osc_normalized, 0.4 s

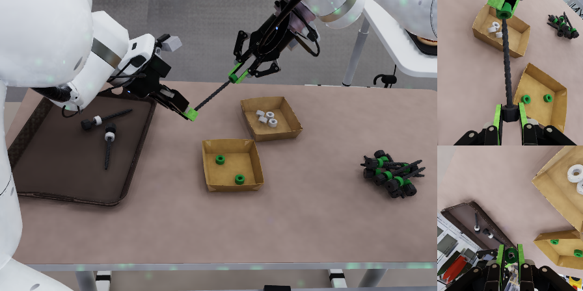R 608 51 144, -16 62 -77, -61 -68 -42, 21. L 515 169 97, 0 -74 -67, -78 -42 47, 26. Camera -256 197 709, 73 -10 -67, -7 -99 8

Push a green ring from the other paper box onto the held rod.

[-0.125, 0.155, -0.066, -0.002, -0.013, -0.010, 1.00, 0.000, 0.000, 0.000, 0.000, 0.000, 0.000, 1.00]
